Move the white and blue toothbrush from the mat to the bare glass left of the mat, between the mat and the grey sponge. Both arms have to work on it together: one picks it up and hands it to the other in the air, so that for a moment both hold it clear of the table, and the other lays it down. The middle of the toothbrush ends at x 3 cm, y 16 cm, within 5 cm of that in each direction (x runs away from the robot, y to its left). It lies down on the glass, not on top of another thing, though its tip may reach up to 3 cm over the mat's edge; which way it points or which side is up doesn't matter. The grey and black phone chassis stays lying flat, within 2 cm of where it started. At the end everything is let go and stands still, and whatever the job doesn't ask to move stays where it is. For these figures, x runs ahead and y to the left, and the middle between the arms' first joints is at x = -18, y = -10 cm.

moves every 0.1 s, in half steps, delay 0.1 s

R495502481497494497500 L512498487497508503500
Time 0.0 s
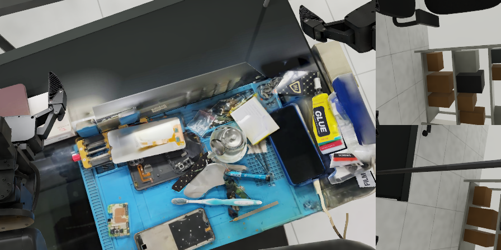C578 R560692355462558572588498548105e587652225 L422695320490528595599503510105e443651177

R488502461496488494500 L521496474492514503500
R480506429492480488489 L539494453486524507488e439468453
R473510407489474485489e561470456 L548490440485532511488e426456444
R468510388488468482480e574460452 L563490426481538514480
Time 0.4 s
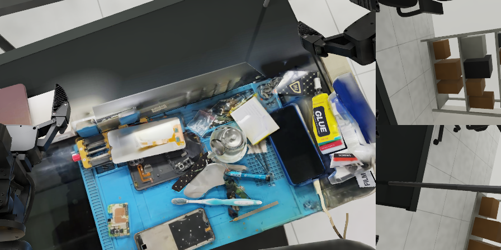C578 R558692345459563566582495557102e592649221 L427694313500535594600507497102e436647172

R468512377487464479485 L570490419478542512485
R465512369485462479481 L569486416478544512481
R465512369485464479487 L565484416479542513487
R463512370485464479482 L567486417477542514482
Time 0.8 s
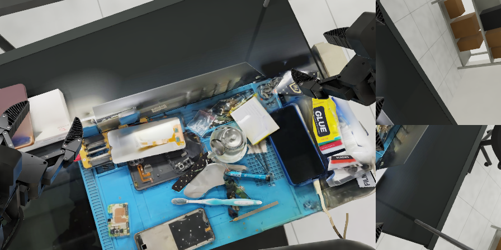C578 R552694322455574549565490575080e606640213 L441692297523549584593513466080e422636162

R463512370485462479488 L566488419477542514487
R463510368485462479482 L566484419479544513482
R463510368484464481487 L565486416479544513487
R462512367484464481482 L564486418479542515482
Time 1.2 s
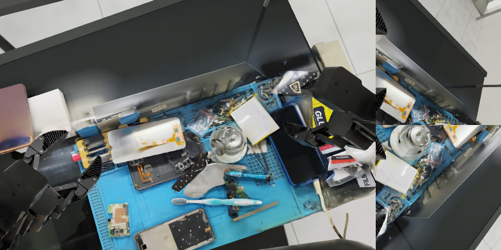C578 R546696297458585530543489590061e617630212 L454690280541565564577513438060e409625161

R462512367484462481487 L568486420479542513487
R460530376484462481488 L576490421478544512487
R458546386486462481493 L576496425478544512493
R464566414487466484500 L574506446483540510500
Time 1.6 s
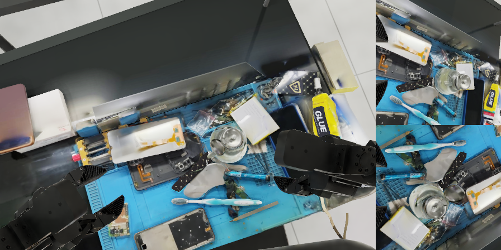C578 R539700272466593511518495598045e623626222 L468689263549578538554507416043e398620170

R472578443489470485500 L569516459485536509500
R484566472493484491500 L553518476489526506500
R485550483e479524489 L542514491494520504500
R492526492e489514478 L520510498497510503500
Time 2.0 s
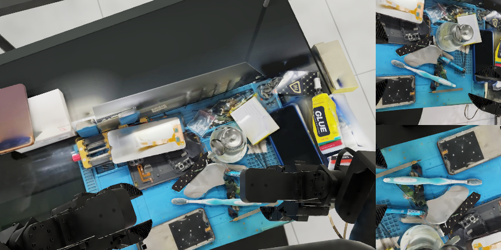C578 R534713262472596501502499600042e619630233 L480692256551584519534501406041e395625184

R499512487 L509504499
hold
hold
hold
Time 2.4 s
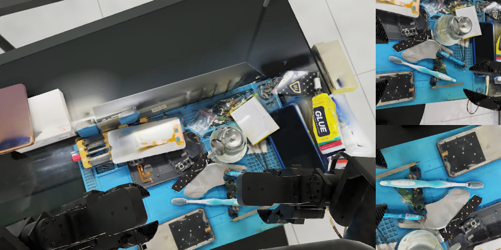C578 R534716261472596500502500600042e618632230 L481693255550585517531500405041e395627188

hold
R488518497500500500494
R481538494500502500494
R463566489500502500489
R455586488500502500491
R470570490498500499494
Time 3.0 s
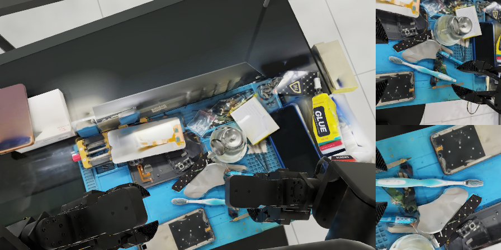C578 R529725261472596502503499600034e613637229 L481693255550585517531500405041e396627188

R492546494
R500524500
R499514497
R499506497
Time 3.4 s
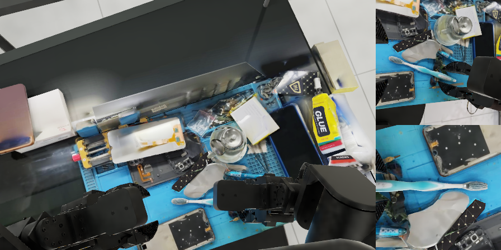C578 R526734260473596501503500600030e609641227 L481693255550585517531500405041e396627188

hold
hold
hold
R500500500500500500470
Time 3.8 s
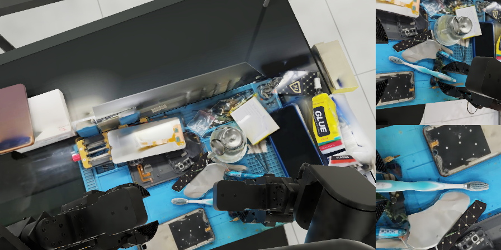C578 R526734260473596501503500600030e608641227 L481693255550585517531500405041e396627188

R500500500500500500470
R500500500500500500479
R500500500500500500487
R500500500500500500487
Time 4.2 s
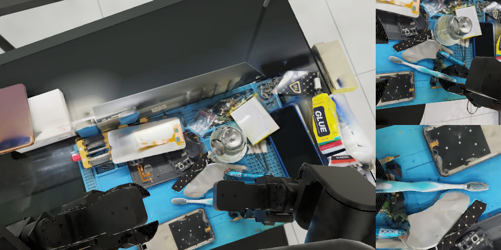C578 R526734260473596501503500600014e609640228 L481693255550585517531500405041e396627188

R500500500500500500487
R500474500
R500448500
R474416505499482513490
R449398507497466523490
R424412521500462526490
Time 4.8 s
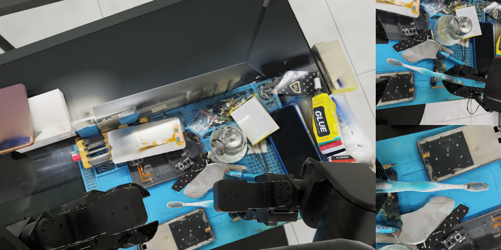C578 R523722259468595497495502600014e611639232 L481693255550585517531500405041e396627188

R404434523500462526490
R418460520499470519490
R439476518501478513490
R470490509500490506490
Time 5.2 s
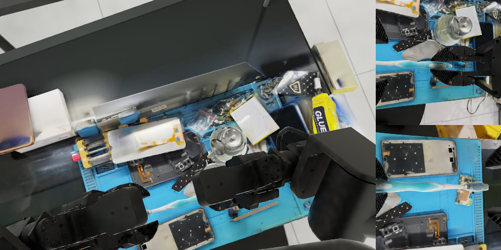C578 R506710262455588486472500596014e610638242 L481693255550585517531500405041e396627188

R492498503
hold
hold
hold
